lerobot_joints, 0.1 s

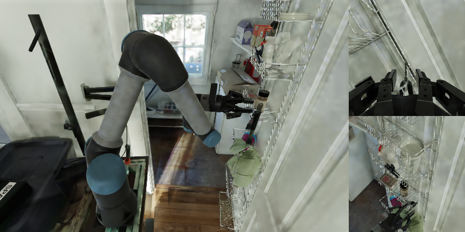R joints -154 -61 119 -245 -135 24, 534 215 321, 94 -33 7, -26 -84 -47, 34. Camera 196 -374 659, 5 84 -54, 100 -6 0
{"j1.pos": -153.9, "j2.pos": -60.5, "j3.pos": 119.3, "j4.pos": -244.7, "j5.pos": -135.3, "j6.pos": 23.7, "grip.pos": 40}

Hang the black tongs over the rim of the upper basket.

{"j1.pos": -155.4, "j2.pos": -60.2, "j3.pos": 118.1, "j4.pos": -243.8, "j5.pos": -133.8, "j6.pos": 24.0, "grip.pos": 40}
